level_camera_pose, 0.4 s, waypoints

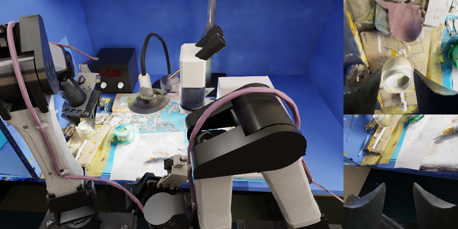R -111 513 348, -48 11 87, 71 63 31, 40. L -296 501 580, 8 93 37, 98 0 -20, 47. Camera 557, -3 63 77, 100 4 0
R472628337452511587571563531040 L426625395508593537598500480047

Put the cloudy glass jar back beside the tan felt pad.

R472628337453511587571563531040 L425628399510591539597499478040
